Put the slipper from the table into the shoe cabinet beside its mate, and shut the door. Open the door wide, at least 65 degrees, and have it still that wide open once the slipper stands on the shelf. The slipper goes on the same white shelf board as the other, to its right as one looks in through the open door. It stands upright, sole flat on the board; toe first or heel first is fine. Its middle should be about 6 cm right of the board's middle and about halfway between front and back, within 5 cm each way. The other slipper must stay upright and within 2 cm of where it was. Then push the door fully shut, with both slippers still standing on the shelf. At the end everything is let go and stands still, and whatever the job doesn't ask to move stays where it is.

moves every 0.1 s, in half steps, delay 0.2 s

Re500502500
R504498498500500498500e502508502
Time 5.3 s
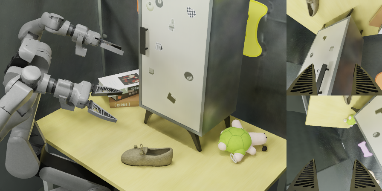C532 R481734609594534500512467594119e366752550 L478742745591541501487528595119e344739798

R510494498502498496500e504516502
R514488496504496494500e504526504
R518484494504496492500e506532506
R522482492504496488500e510540508
R526480494506496488500e514548510
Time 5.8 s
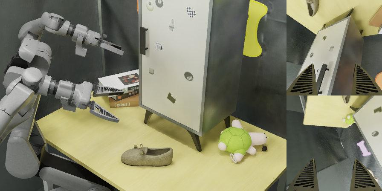C532 R484733609595532502509465593119e367756551 L478742745591541501487528595119e344739798

R528478494506494486500e520550510
R530478499506492484500e524558514
R532478501506490484500e532560519
R536476507508490484500e540560519
R540476515508488484500e548560523
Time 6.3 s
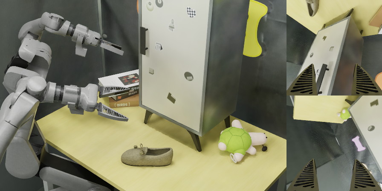C532 R491731609597522510500460592119e371769554 L478742745591541501487528595119e344739798

R540476525506486482500e554562527
R539476535506484482500e561562531
R541476547504480484500e569558535
R541474559504478482500e575552537
R539474571502478482500e577548543
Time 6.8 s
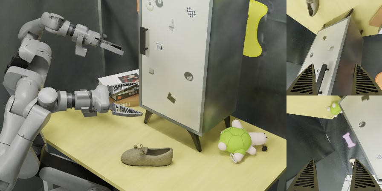C532 R502728616597510524483455588119e384784561 L478742745591541501487528595119e344739798

R533474585500476482500e583540545
R528470599498474482500e587532548
R522472610496472484500e589524550
R514470618494470482500e589514550
R506470624492470482500e585508550
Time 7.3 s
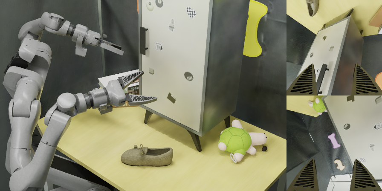C532 R511726639589498546458459581119e404795572 L478742745591541501487528595119e344739798

R498474630490470484500e585500550
R490474630486472482500e583492549
R480478628486472482500e577488547
R474484624484472484500e569484545
R470490615484476486500e565478541
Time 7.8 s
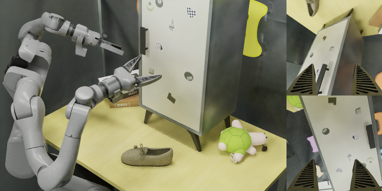C532 R511723673573493568433474569119e424796584 L478742745591541501487528595119e344739798

R468492605484478484500e557478537
R466496595484480486500e549478533
R469502581486482488500e543478529
R473502566488486488500e536480525
R475504554488490492500e528482520
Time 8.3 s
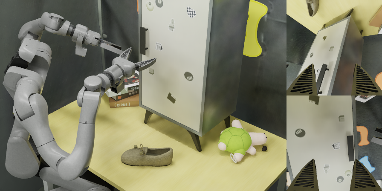C532 R503723702556497583417491556119e438792594 L478742745591541501487528595119e344739798

R481502538492492494500e524484514
R490498520496494496500e512492508
R498500508e506496504
hold
hold
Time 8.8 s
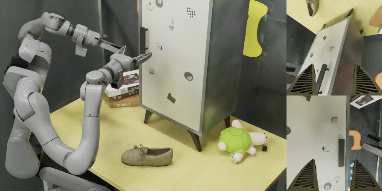C532 R499725712549500587413500549119e443789598 L478742745591541501487528595119e344740798

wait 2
R498500512500506500495 L498508502500502502495
R496500524500510500495 L494516504502504504495
R487494530500508500490 L494518506502504504490e464494481
R492492528502508498490e516490518 L494518506500504502490e458490477
R494492528502508498490e514492520 L494526510500502506490
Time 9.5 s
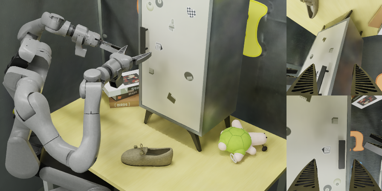C532 R499726715554501584416500554111e445788601 L477743745591542499488527596112e342740797

R498492526500510500490 L494524510502502504490
R496490528500508500490 L494522508502504504490
R494490528502506498490 L494518508502504504490e476496484
R500492526502506498490 L496516508502504502490e476494484
R504492526502506500490 L494524510502502504490
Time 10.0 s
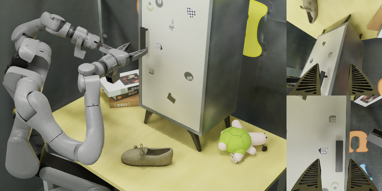C532 R498726722560501580420501560089e449787608 L475749746589545496491526596090e336740793

R506492528502506500490 L494524510502502504490
R506492526502506500490 L496520506502504504490
R508494524502506500490 L496518508502504504490
R512494524502504500490 L496520508502504502490
R514494524502504500490 L496520508502504502490
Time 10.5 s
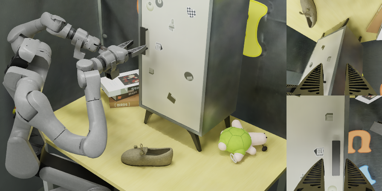C532 R499725730564501577423500564066e450786616 L474754747587548494493524597068e332741791

R514494522500504500490 L498518508500502502490
R514496522500502500494 L498520508500502504490
R518494520 L498520506502504504490
R518496522502502500500 L498522506502504504492
R518496522 L496520506502504502500
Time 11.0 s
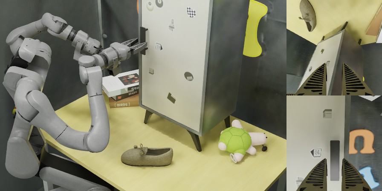C532 R502725736566500575425501566049e452785622 L473759749586551491496523597046e331743790

R508498514500500500495 L498522508502504502500e504522500
R502498502500500500495 L500526508502504504500e506520502
R500498500500500500490 L500524510502504502500
R500500500500500500490 L500516506
R500500500500500500490 L500516506502502502500
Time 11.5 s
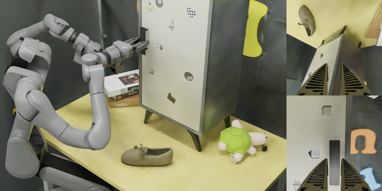C532 R505725739567500575425501567041e452784624 L473766750583554488499522598040e332746790

R500500500500500500490 L502524504502504504500
R500500500500500500490 L502528504502504504500
R500500500500500500495 L502518504
R500500500500500500495 L502518502502504502500
R500500500500500500495 L504524502502504504500
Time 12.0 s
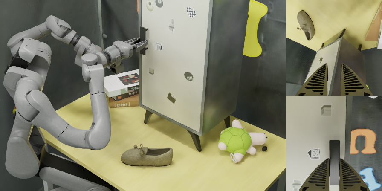C532 R505725739567500575425501567031e452784624 L473771750582556487502521598040e333748790

R500500500500500500505e496506508 L504526502502504504500
Re494506510 L504518502e512516504
R496500494500498502500 L506518500502504502500e514516506
R490500488500494502500 L508522500
R488500486502494500500 L508526500504504502500
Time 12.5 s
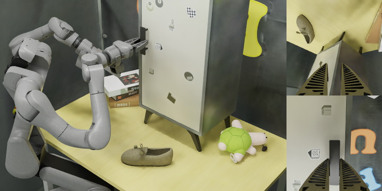C532 R505725739567500575425501566031e452784625 L473777750579559485504520598040e335750791

R492500490 L506518500
R490500486500494500500 L508514498502502502500
R486500478500490500500 L510518496502504502500
R484500474500490500500 L510518496
R484502474500490500500 L510518494502502502500
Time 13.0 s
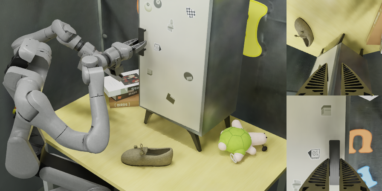C532 R502725736562500578422500562031e451785621 L475783750578561484506518598040e338751793

R488500480500494500500 L508514496
R488502480500494500500 L510512496502502502500
R486500476500490500500 L512516496
R486502472500490500500 L514518494502504502500
R486502472500490500500 L512516492
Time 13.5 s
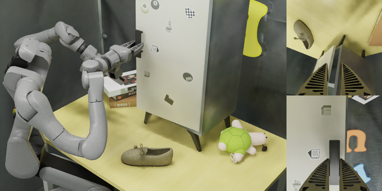C532 R499725730556500583417500556031e450786613 L477787748576562483508517598040e341751795

R490502480500494500500 L510510494
R492502478500494500500 L512508492502502502500
R490500474500492500500 L514512490
R488502472500492502500 L514516490502502502500e526498512
R490502472500492502500 L514514490
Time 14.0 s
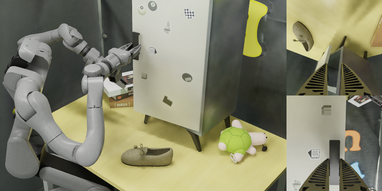C532 R496725724549500587413501549031e448787605 L480791746575564481510517598040e346750798

R492502478 L514506494502502500500
R494502478 L512508494
R492500474 L514512490502502500500
R493502470 L516512486502502502500
R493502470 L516510486502502502500
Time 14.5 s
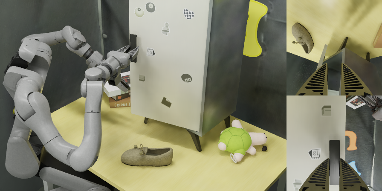C532 R493725718545501589411500545031e445787598 L482795743573565481512516598040e351749800

R494502478 L512508490
R496502478e484502474 L512508492502502500500
R494502472e481502470 L514510490
R495502468 L516512486502502502500
R495502470 L516510486
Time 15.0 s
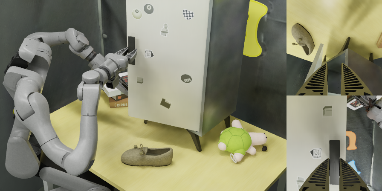C532 R491725712545500589411500545031e443787593 L485798740572567480514515598040e357747803

R496502478 L512506490502502500500
R498502476 L514506490
R498502472 L516510484502502500500
R499502470 L516510482504502500500
R499502468e474504474 L516508484504502500500
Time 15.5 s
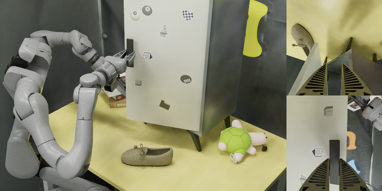C532 R490724706545500589411500545030e439787588 L488801736571568479515514598040e363744804

R500502476e476502476 L512506490
R500502476 L512506490502502500500
R501502470 L514508486
R501502468 L516508482502502500500
R501502468 L516508482
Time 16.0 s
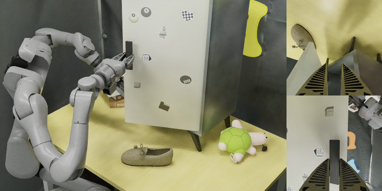C532 R489724700545500589411500545030e435787583 L491803732569569479517513598040e370741806

R502502476 L514506488502500500500
R502502476e474502480 L512506488504500500500
R505502470e470502475 L514508484
R505504468 L514508480502502502500e538492499
R505504468 L516508482e538494499
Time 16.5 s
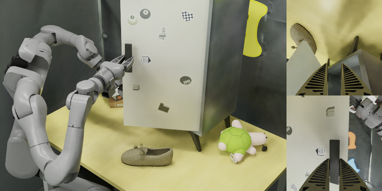C532 R488724693545501589411500545030e431788579 L494806728569570479517512598040e378738806

R504504474500500500505 L516496486
R506504476 L512500484502502498500
R507502470e474500482 L512506482
R509502466e468500477 L516508480
R509504466 L516508480502502500500
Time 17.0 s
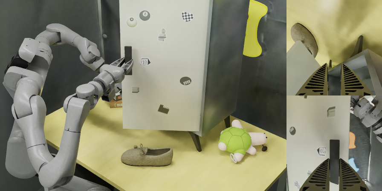C532 R488724687544500590410501544029e427788577 L496808723568571479519511598040e386735805

R508504474 L512506486
R510504474 L518492484
R511502468e476502486 L520492478502500496500
R513504466e472500484 L532474475502500492500
R513504466 L538468475502502490500e552524501
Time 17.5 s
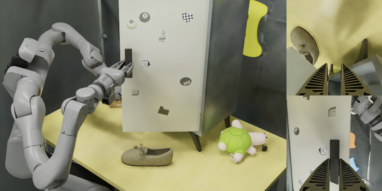C532 R488724681544500590410501544028e423788573 L496815719564574479519510598040e394735804

R512504472 L538462479502502490500e542542503
R512504472 L536464475500502490500e542570499
R515504468 L533472471500502492500
R517504464502504500505e476500488 L523492470
R517504462e474498486 L524490472
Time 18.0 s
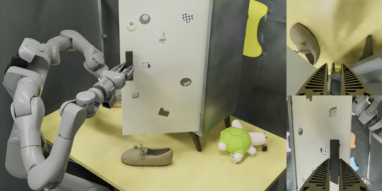C532 R489724674543500590410501543028e419788571 L500815714565573481520508598040e404745804

R514504472 L516494480
R516504472 L514498482502500496500
R519504466 L512504480
R521504462 L514502472e536514487
R521504462e488492488 L516504474502502498500e538502487
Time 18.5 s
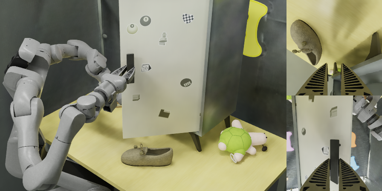C532 R491724668543499590410501543026e415788569 L503816709566572481520507598040e412756801

R521504470498504502505e488492488 L520492486
R521504470 L518492484
R525504464 L512504478
R527504462500506500500 L512506474e540488487
R527504460500506500505 L516502476502500498500e546470489
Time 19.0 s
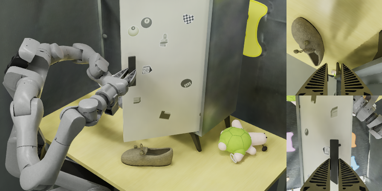C532 R492724663542500591409500542024e413786567 L506818703566572481521505598040e420759798

R525504466500506500500 L524486488502498494500
R527504468500506500500 L524486486502498494500
R529504465500506500500 L516500478
R531504461500506500505 L526490478500498494500
R533504461500508500500 L522494476500498494500
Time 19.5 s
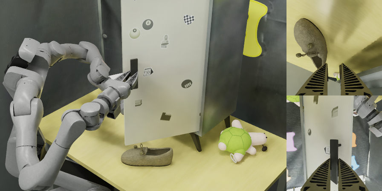C532 R494724657542500591409500542022e413786566 L506822697565574482522504597040e429756794

R529504468498508500500 L518492482
R529504467498508500500 L522486482
R531504465500506500500 L514498482502500496500e538466479
R529504467500506500505 L516496480e540462475
R526504472 L526482480500498494500
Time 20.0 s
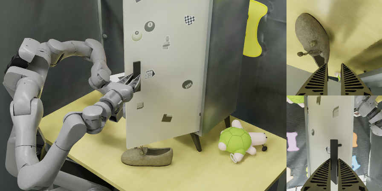C532 R497724651543500590410500543020e412785565 L508824692566573483521503598040e438751790

R524506472 L520488480
R522504472 L514494482
R520504478 L510496488
R518504482 L508496490502500496500e520478484
R518504482500504502505 L508500490e522476480
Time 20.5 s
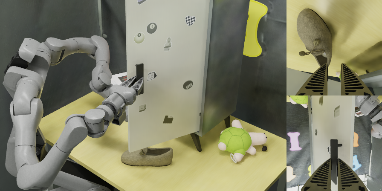C532 R500724646543499590410500543018e412784564 L511824688567572484521502598040e445745785

R518504482 L516486488
R516506484e490492490 L510494490
R516506486e488492490 L506500492
R514506486 L506500492e516482484
R514504488 L506500492e516480482
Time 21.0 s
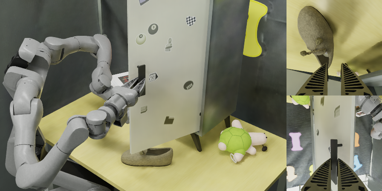C532 R502724644544500590410500544018e411782563 L512825685568572485521501598040e449742782

R512504490 L510490490
R512506490 L506496492500500496500
R512506488 L504500494
R512506488 L502504494e514482484
R512504490e490490492 L502504496e516476482
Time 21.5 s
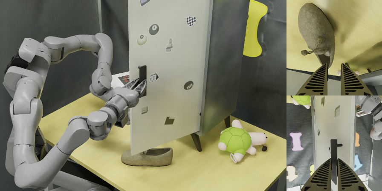C532 R503724642544500590410500544017e410781562 L513825684569571485521500598040e451740779

R510506490e488490490 L510488490
R510506490 L506494492
R510504490 L502502494
R510504492 L502502496e512482482
R510506492500502500505 L502504494e514476478
